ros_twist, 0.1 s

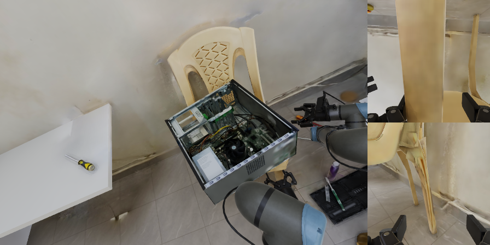R 760 -318 338, 48 83 -28, 87 -50 0, 88. L 504 -129 256, 99 11 0, -11 99 -10, 77. Camera -2 -10 1349, 66 24 -71, -5 -93 -35

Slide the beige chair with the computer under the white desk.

right_twist: {linear: {x: 0.000, y: 0.000, z: 0.000}, angular: {x: 0.00, y: 0.00, z: 0.00}}
right_gripper: {position: 0.088}
left_twist: {linear: {x: -0.012, y: 0.018, z: 0.002}, angular: {x: 0.00, y: -0.01, z: -0.07}}
left_gripper: {position: 0.076}
